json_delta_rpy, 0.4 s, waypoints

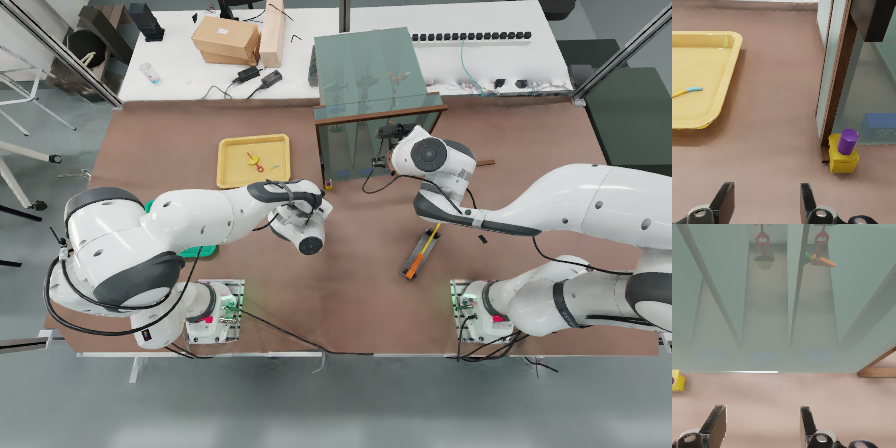R 436 -139 299, 49 6 -87, 13 -99 0, 52. L 392 144 111, 74 11 -67, 13 -99 -2, 47. Camera -33 28 1051, 32 1 -95, -1 -100 -2

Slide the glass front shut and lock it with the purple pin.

{"right": {"position": {"x": 0.1, "y": 0.2, "z": -0.3}, "rotation": {"roll": 0.2, "pitch": -0.4, "yaw": -0.1}, "grip": 0.60}, "left": {"position": {"x": 0.9, "y": 4.8, "z": 7.3}, "rotation": {"roll": -1.4, "pitch": -2.2, "yaw": 0.3}}}
